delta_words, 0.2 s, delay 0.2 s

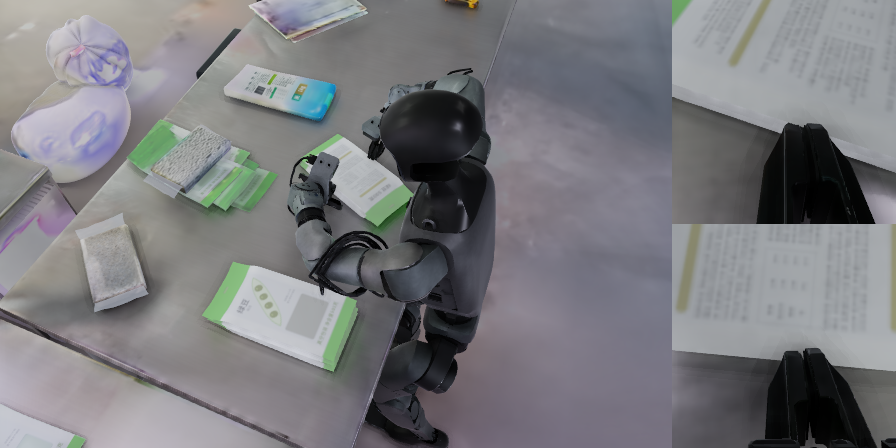R 91 926 872, -40 80 -46, -75 0 66, 0. L -5 927 781, 39 62 68, 87 -1 -50, 0. Camera 950, 0 81 59, 100 0 0

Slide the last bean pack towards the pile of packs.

R left 29 up 5 near 38 tipnear 1 ccw 5 tipleft 3 L right 3 up 6 near 13 tipaway 1 cw 3 tipright 2
